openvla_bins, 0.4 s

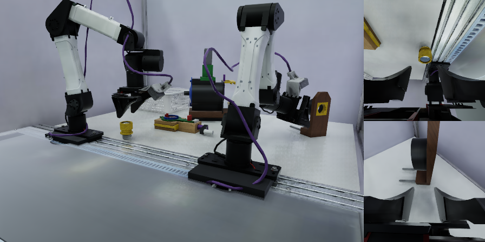R 435 0 950, 90 20 40, 35 23 -91, 59. L -189 -32 915, 1 97 25, -40 23 -89, 78. Camera 284, 0 -97 -23

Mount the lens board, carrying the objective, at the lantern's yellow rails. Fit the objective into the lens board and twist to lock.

128 128 128 128 127 128 174 128 128 128 128 128 128 231
